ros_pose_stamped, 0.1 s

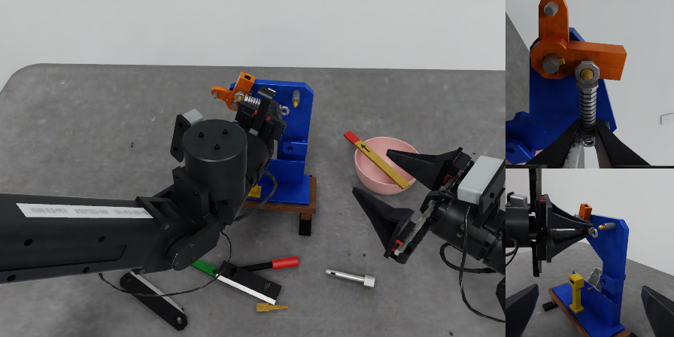R 319 -164 212, 66 75 0, 75 -66 -1, 79. L 421 -36 230, 93 -37 -6, -4 -26 96, 10. Camera -39 -9 618, 67 0 -74, 0 -100 0
right_pose: {position: {x: 0.3191, y: -0.1644, z: 0.2120}, orientation: {x: -0.644, y: -0.290, z: -0.644, w: 0.295}}
right_gripper: {position: 0.0794}
left_pose: {position: {x: 0.4208, y: -0.0362, z: 0.2301}, orientation: {x: 0.651, y: 0.327, z: 0.454, w: 0.513}}
left_gripper: {position: 0.0104}

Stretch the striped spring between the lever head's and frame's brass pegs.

right_pose: {position: {x: 0.3192, y: -0.1643, z: 0.2122}, orientation: {x: -0.643, y: -0.289, z: -0.645, w: 0.295}}
right_gripper: {position: 0.0799}
left_pose: {position: {x: 0.4265, y: -0.0371, z: 0.2293}, orientation: {x: 0.653, y: 0.328, z: 0.454, w: 0.511}}
left_gripper: {position: 0.0000}
